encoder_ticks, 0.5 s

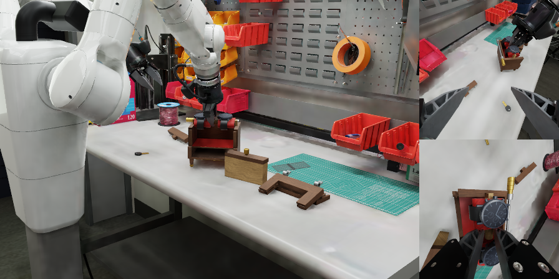R joints 62 -99 -77 -95 77 -17 27, 520 -17 138, 37 25 -90, 72 54 44, 16. L joints 106 51 -87 -91 -101 6 -56, 486 239 221, 34 -57 -75, -86 -51 0, 82. Camera -434 -978 471, 67 69 -28, 72 -70 0
2754,925,1174,973,2926,1858,2354,16,3256,2633,1059,1017,901,2115,1413,82

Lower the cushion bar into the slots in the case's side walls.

2693,925,1200,1065,2922,1883,2465,0,3256,2633,1059,1017,901,2115,1413,83
